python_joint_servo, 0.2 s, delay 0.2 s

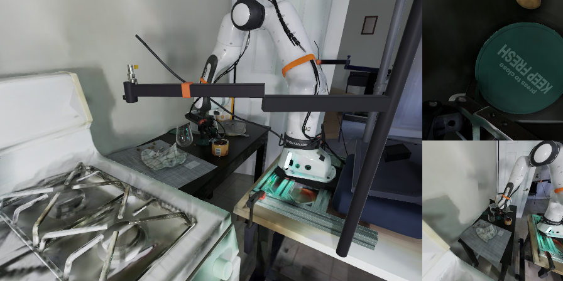R joints 5 29 -9 -135 12 163 97, 495 -59 -1, 0 -1 -100, 93 -38 0, 89. Camera -190 904 539, 51 -75 -41, -83 -56 0
arm.servo_j([0.081, 0.504, -0.163, -2.355, 0.213, 2.849, 1.685])
arm.gripper.move(0.089)

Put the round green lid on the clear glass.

arm.servo_j([0.101, 0.550, -0.144, -2.331, 0.227, 2.864, 1.721])
